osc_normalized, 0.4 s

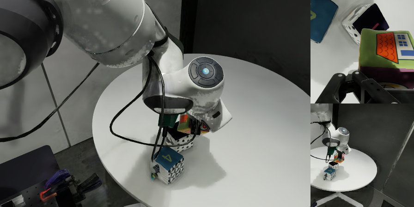R 619 -2 177, 34 37 -87, 59 63 50, 71. Camera 192 -423 747, 41 64 -65, 84 -54 0

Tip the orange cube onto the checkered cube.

[0.013, 0.207, -0.043, -0.313, -0.120, 0.319, 0.30]
